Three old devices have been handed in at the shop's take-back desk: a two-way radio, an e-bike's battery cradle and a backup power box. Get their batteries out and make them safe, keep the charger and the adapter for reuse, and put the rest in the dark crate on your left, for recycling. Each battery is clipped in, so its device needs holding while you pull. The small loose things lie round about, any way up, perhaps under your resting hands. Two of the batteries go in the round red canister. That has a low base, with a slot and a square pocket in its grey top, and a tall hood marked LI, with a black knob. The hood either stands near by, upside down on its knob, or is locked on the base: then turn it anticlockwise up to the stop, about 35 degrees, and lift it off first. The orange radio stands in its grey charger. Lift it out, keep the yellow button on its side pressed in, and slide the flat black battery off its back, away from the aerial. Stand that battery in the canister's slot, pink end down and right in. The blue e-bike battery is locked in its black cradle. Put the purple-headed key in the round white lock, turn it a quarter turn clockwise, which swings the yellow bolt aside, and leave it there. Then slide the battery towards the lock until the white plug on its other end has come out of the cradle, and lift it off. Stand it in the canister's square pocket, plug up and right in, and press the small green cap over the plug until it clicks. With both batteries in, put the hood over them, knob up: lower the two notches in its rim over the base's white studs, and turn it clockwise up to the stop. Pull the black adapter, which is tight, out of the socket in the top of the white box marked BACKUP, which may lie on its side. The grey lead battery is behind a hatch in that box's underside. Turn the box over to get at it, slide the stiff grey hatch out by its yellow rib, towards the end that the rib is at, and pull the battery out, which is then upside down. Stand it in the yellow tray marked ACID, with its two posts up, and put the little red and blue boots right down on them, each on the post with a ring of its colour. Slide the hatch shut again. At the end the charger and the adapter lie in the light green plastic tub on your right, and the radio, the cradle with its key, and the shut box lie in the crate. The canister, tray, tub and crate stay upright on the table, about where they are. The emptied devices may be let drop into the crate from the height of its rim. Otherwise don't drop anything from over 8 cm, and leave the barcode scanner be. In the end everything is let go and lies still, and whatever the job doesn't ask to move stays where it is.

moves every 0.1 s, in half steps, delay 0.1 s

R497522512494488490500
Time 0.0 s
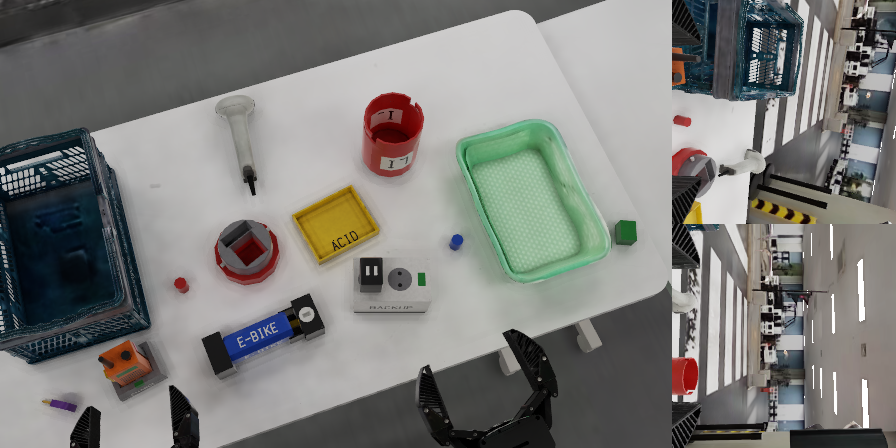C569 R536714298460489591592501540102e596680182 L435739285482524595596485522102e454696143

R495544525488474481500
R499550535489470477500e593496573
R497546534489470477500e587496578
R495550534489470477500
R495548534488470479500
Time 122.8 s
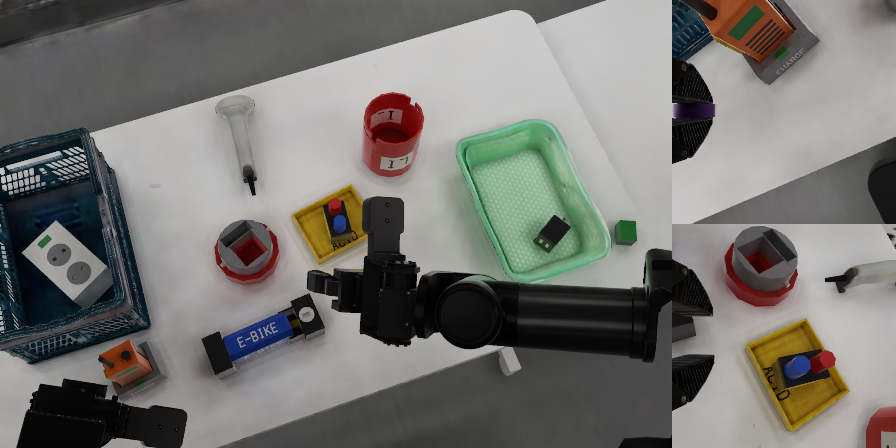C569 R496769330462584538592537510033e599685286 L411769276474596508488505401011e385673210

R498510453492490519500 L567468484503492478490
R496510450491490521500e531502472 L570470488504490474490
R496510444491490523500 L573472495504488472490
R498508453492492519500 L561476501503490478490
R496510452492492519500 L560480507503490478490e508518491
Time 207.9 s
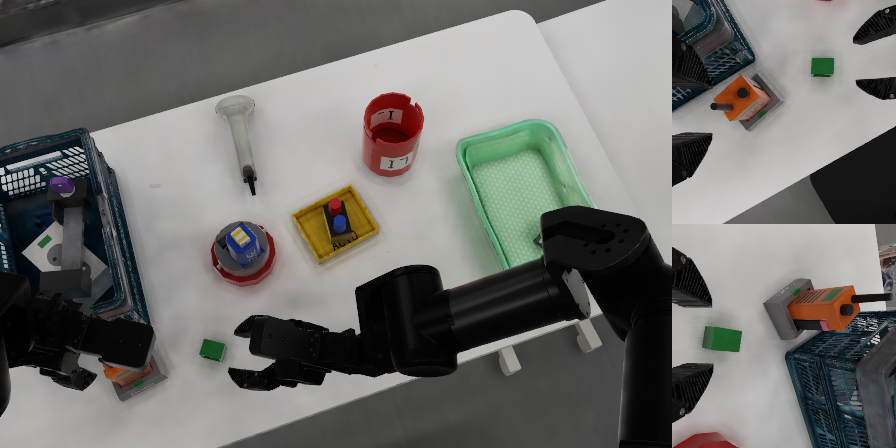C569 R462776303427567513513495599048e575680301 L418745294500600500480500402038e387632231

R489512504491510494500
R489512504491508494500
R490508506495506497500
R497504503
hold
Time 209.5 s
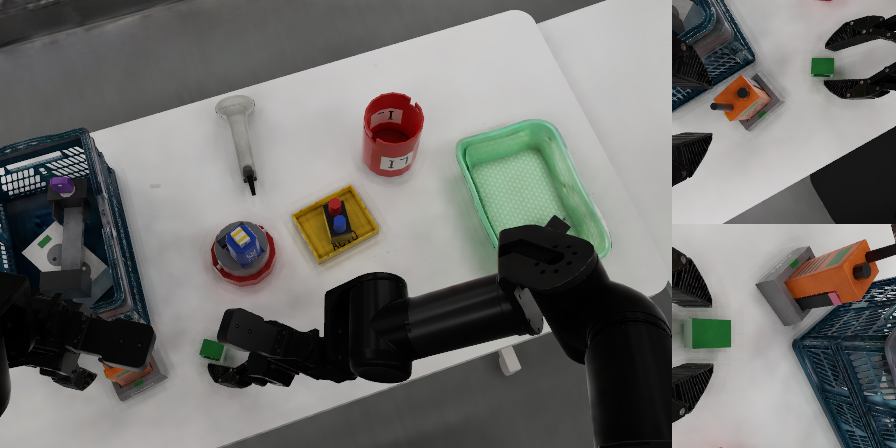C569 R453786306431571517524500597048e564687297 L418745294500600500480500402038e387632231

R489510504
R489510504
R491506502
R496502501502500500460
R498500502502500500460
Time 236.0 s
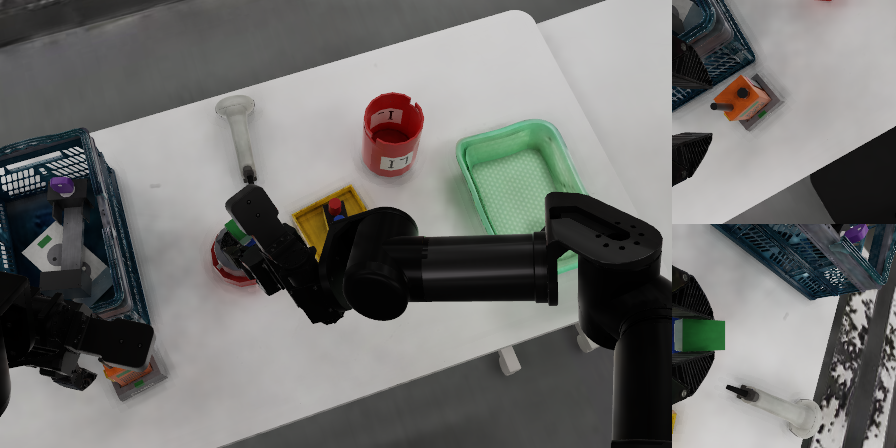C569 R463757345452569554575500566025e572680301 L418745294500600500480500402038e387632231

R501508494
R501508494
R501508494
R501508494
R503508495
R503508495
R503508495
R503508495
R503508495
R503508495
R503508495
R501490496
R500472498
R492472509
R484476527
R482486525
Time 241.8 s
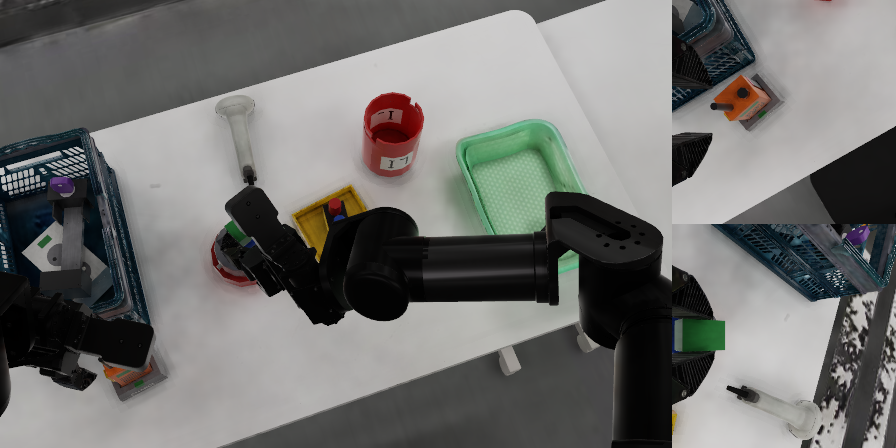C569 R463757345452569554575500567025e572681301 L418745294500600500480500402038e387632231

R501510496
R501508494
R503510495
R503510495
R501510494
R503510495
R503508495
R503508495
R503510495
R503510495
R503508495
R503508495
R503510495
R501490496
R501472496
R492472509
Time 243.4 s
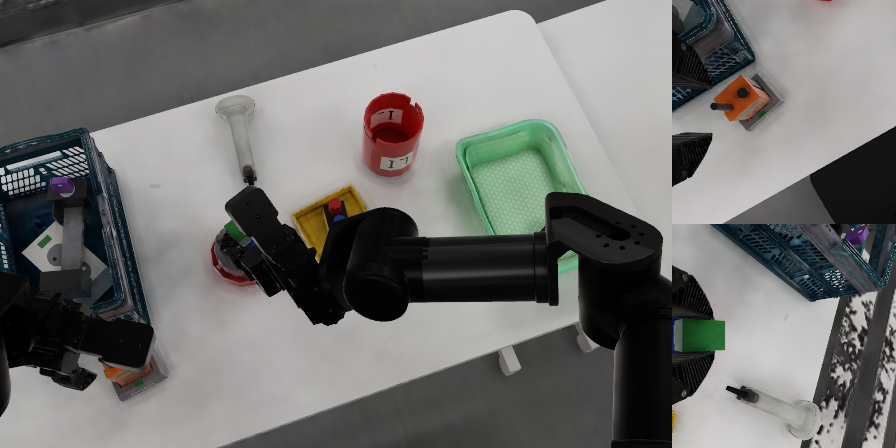C569 R464756344453571553574500567025e572680301 L418745294500600500480500402038e387632231

R482478525
R481490522500500502490
R484490517
R486488517
R486490517
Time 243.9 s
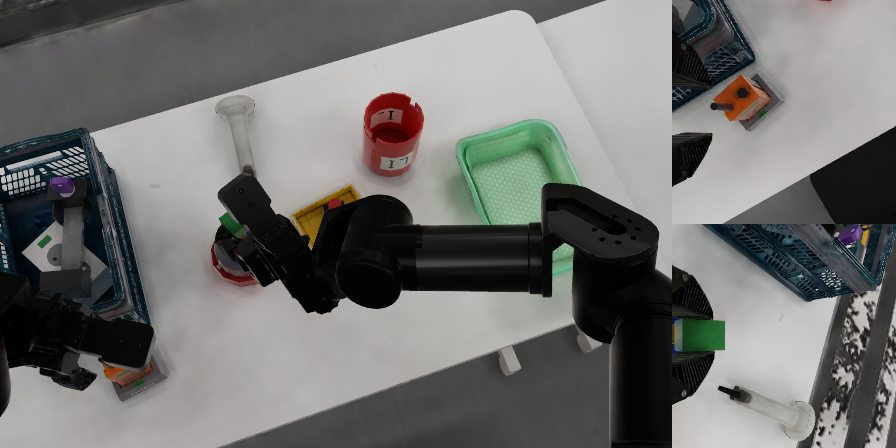C569 R461755348452570553574500567025e570679302 L418745294500600500480500402038e387632231

R484490517
R484490515500500500490
R489490512
R492488507
R495490505
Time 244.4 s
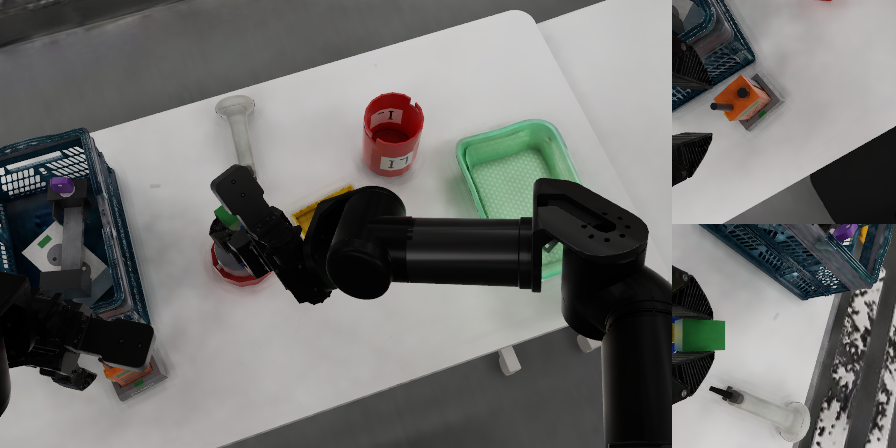C569 R460755350453571552575500567025e567678303 L418745294500600500480500402038e387632231

R495490505
R495490505
R495490503
R495492503
R496496501
hold
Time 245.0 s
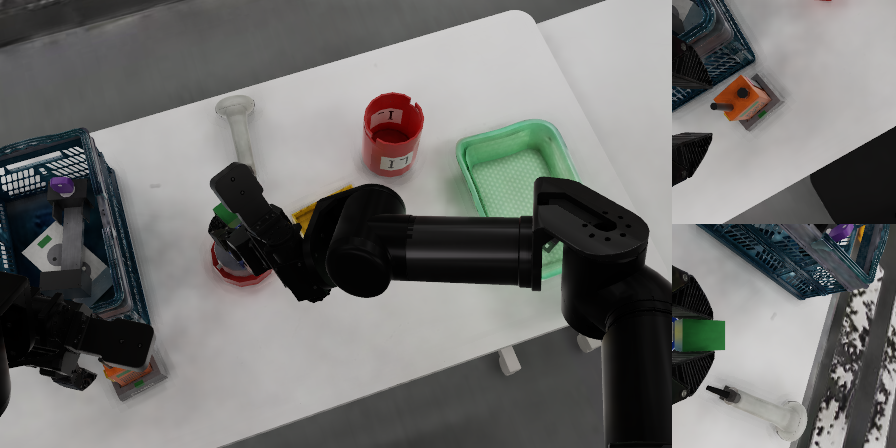C569 R459753350452571553574500567025e568678303 L418745294500600500480500402038e387632231

hold
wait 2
R508500490
R514500481
R519504478
R516506481502502500490
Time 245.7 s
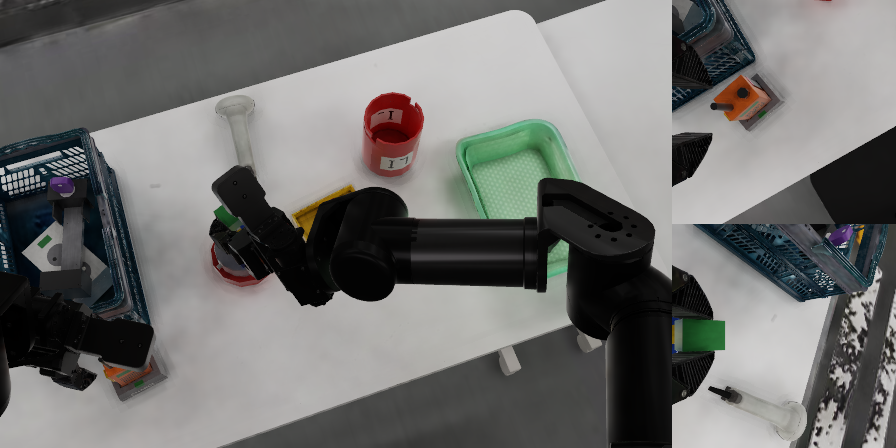C569 R460753348452570553574500567025e569678302 L418745294500600500480500402038e387632231

R511508486
R509512486
R511512488
R513514488
R513516486
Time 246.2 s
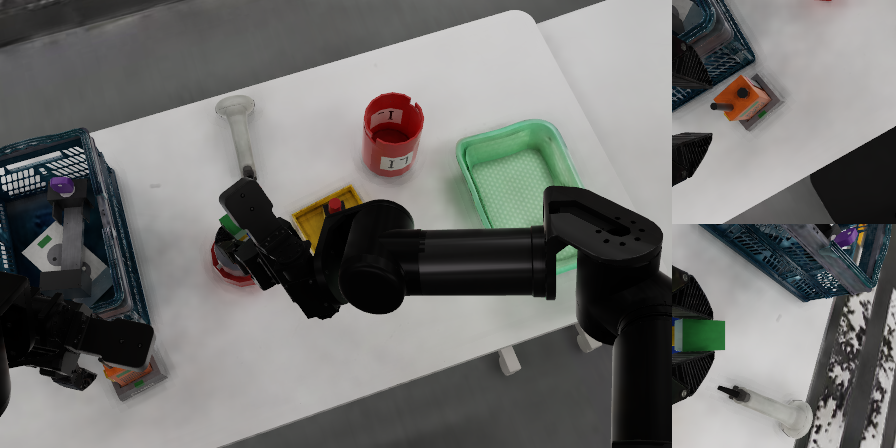C569 R462754346452569554575500566025e571680302 L418745294500600500480500402038e387632231

R510512490
R508508493
R505504497
R504504499
R504504499
R504504499
R504504499
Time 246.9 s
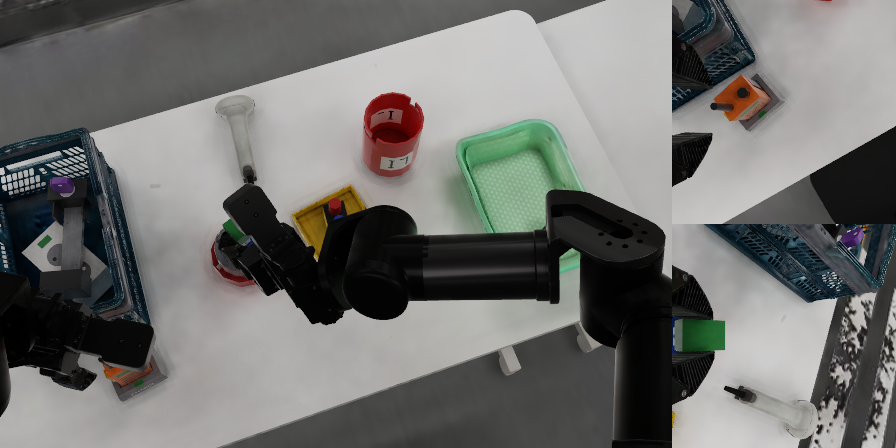C569 R463755345452570554575500566025e572680301 L418745294500600500480500402038e387632231

R502502498
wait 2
R500502498
R500504498
R500506498
R498506500
R498508500
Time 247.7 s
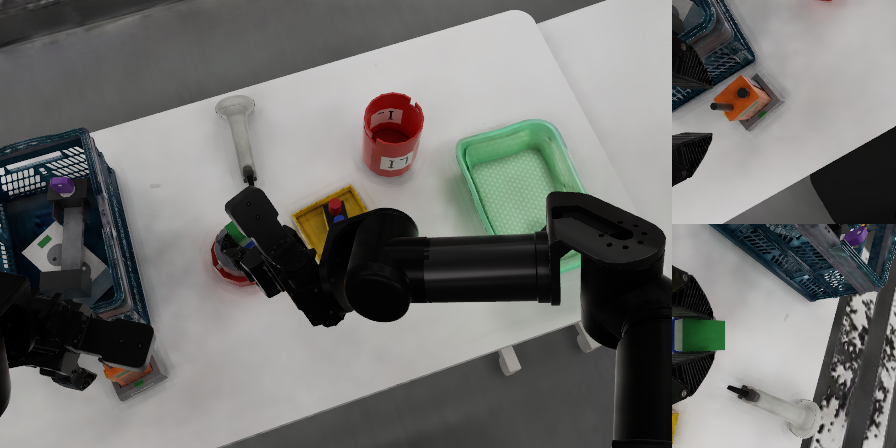C569 R464756344453570554575500566025e572680301 L418745294500600500480500402038e387632231

R496506499
R496508499
R496510499
R498510498
R501508496
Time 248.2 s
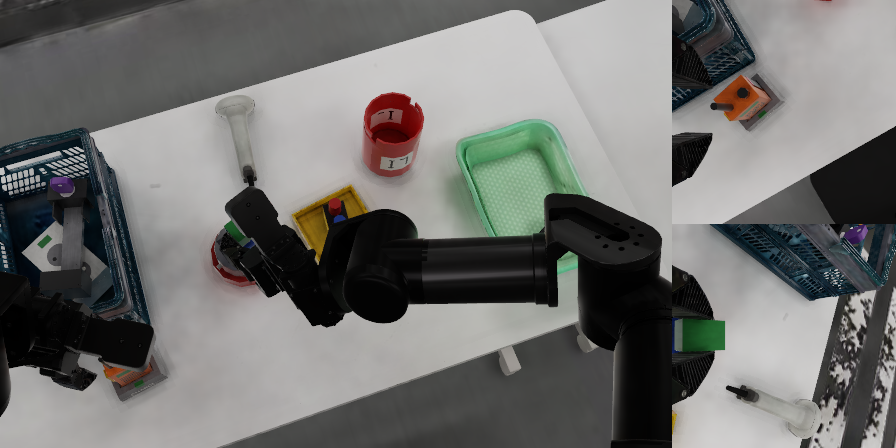C569 R463757345452569555575500566025e572681301 L418745294500600500480500402038e387632231

R501510494
R501510494
R501510494
R501510494
R503510495
R503510495
R503508495
R503510495
R503510495
R503510495
R503510495
R501490496
R500472498
R492472510
R482478525
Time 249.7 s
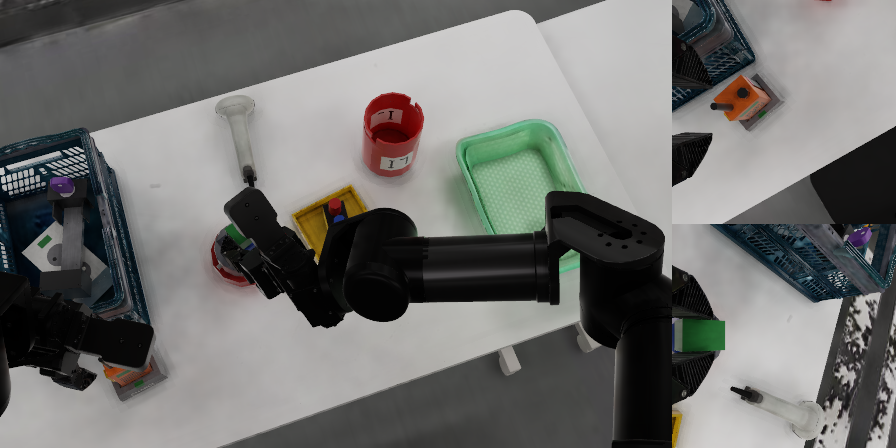C569 R463755345453570553575500566025e572680301 L418745294500600500480500402038e387632231

R483490523
R486492519500500500490
R486490519
R484490519
R486490517
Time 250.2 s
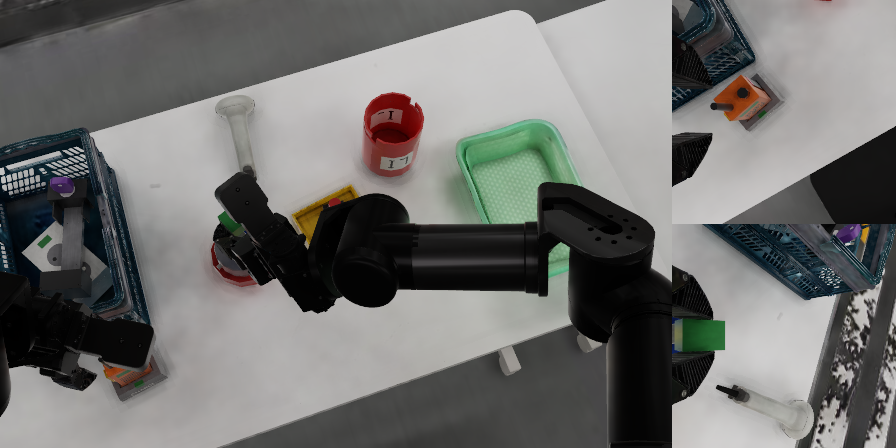C569 R460754348453571553575500566025e569679302 L418745294500600500480500402038e387632231

R488492516
R492490510
R492490507
R493490505
R495490505
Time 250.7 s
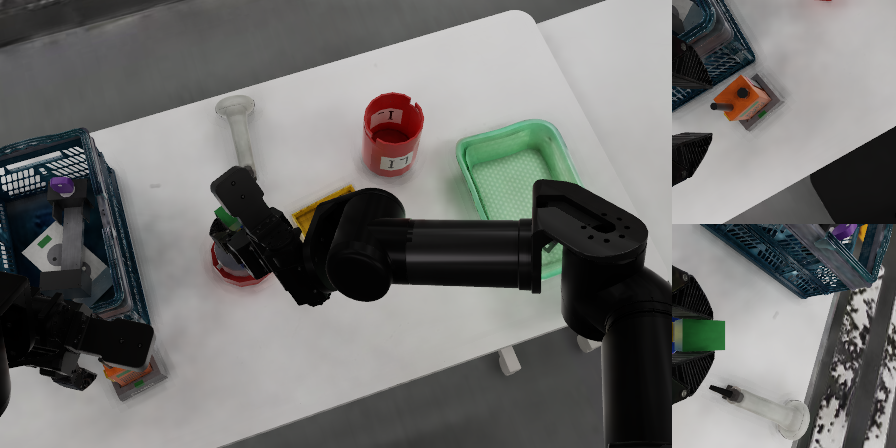C569 R459754350453571553575500566025e567679303 L418745294500600500480500402038e387632231

R495492505
R495492505
R495494503
R498496502
hold
hold
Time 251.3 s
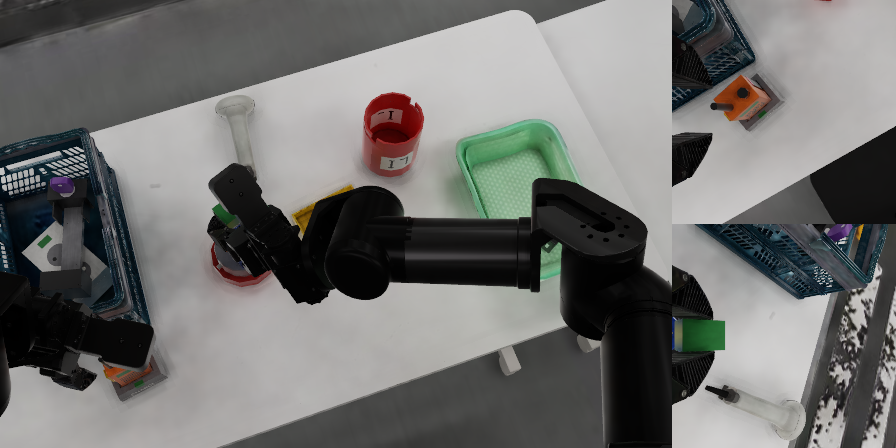C569 R459753350453570554575500566025e569677303 L418745294500600500480500402038e387632231

hold
R527488498504490493490
R556478498510480484490
R554476504511482486490
R552478497511482486490
R561476493514478485490
R554480497511482486490
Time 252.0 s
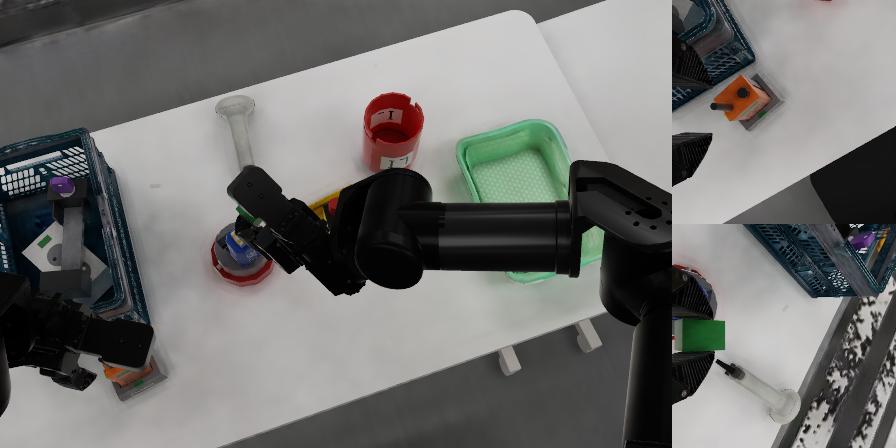C569 R472748350453571552562484577025e578670304 L418745294500600500480500402038e387632231

R552480495511482486490
R561476493512478484490
R556480498511484486490
R552478497511484486490e541480488
R559478492512478482490e548476484
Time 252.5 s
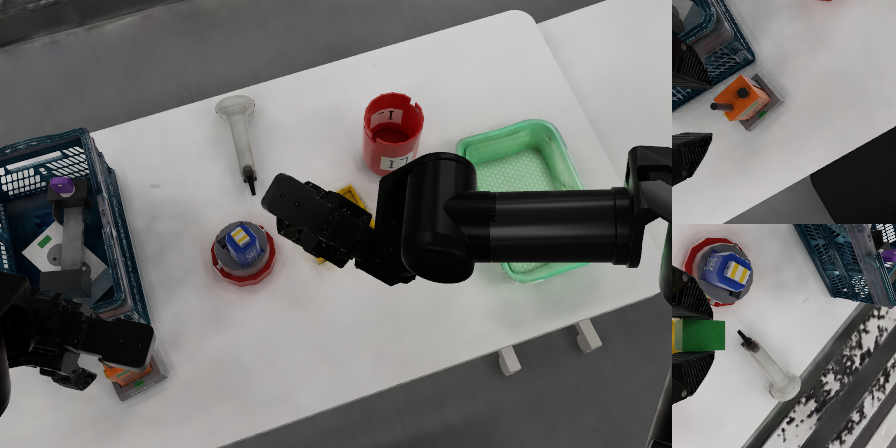C569 R485743349454572551545469584025e589662303 L418745294500600500480500402038e387632231

R551478499511484488490
R550478496511482486490
R563480493514476481490
R547484498511484488490
R544488495509484488490
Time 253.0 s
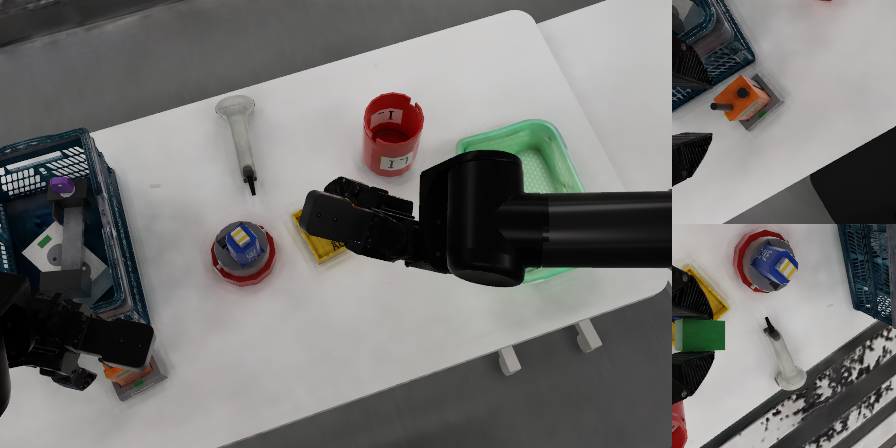C569 R499737349455573552526456586025e600655299 L418745294500600500480500402038e387632231

R555488493514476481490
R564488495517474477490
R559496490515472479490
R555500491515472479490
R553502491517474479490
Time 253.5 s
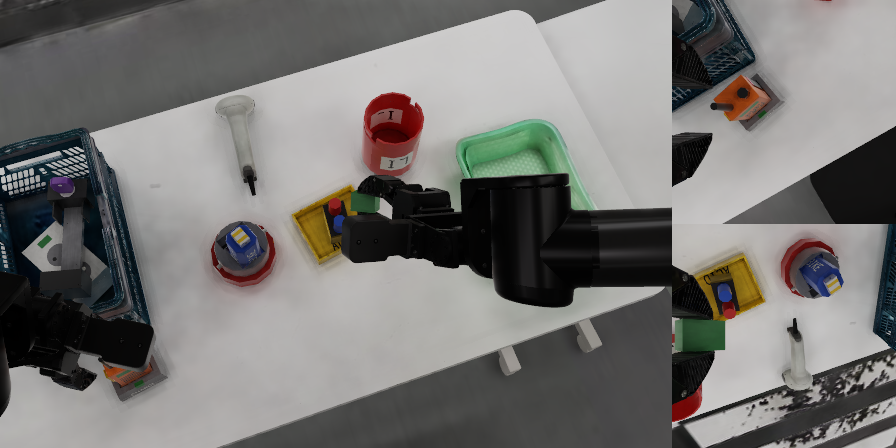C569 R513735349456574551496442581025e610650293 L418745294500600500480500402038e387632231

R549502490517474479490
R551504491515474479490
R551506491515474479490
R549508490515474479490
R545512489513472478490
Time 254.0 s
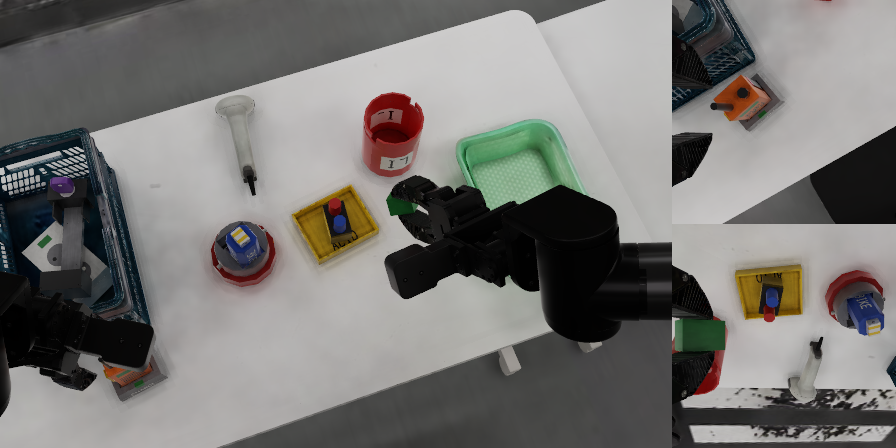C569 R525734348458574553465433566025e618648284 L418745294500600500480500402038e387632231

R545512491515472479490
R544516495515474479490
R542520493515476479490
R538522496515474479490
R536526493515474479490
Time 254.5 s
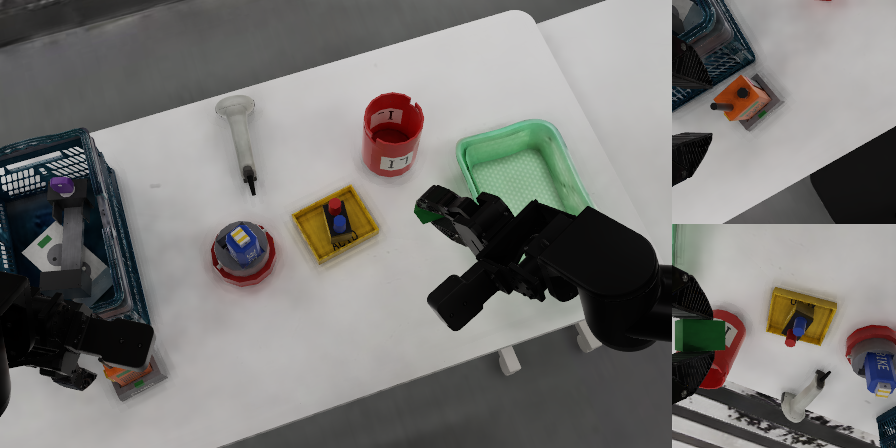C569 R534737346459574553438435544025e624648276 L418745294500600500480500402038e387632231

R533526497515474477490
R534530493515474477490
R534530493515474479490
R535532491513476478490
R528534494515474479490
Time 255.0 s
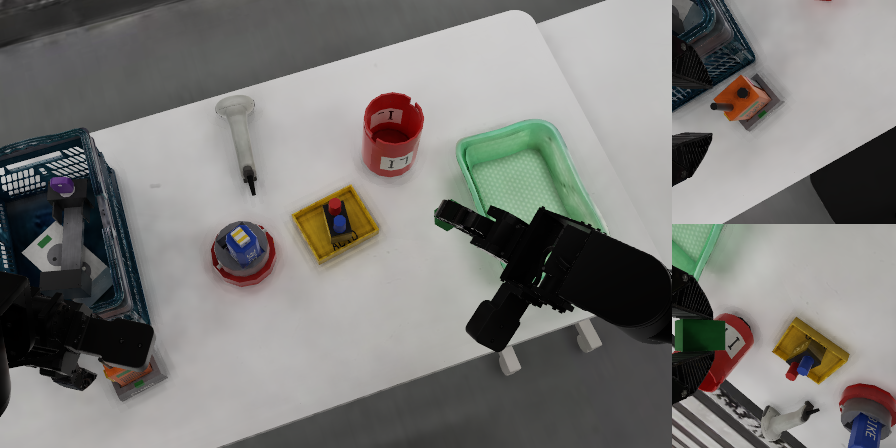C569 R541742346460574555419444516025e626649272 L418745294500600500480500402038e387632231

R526538491515474479490
R521544490513474478490
R512548490513472476490
R508552491515472477490
R506558489513474478490
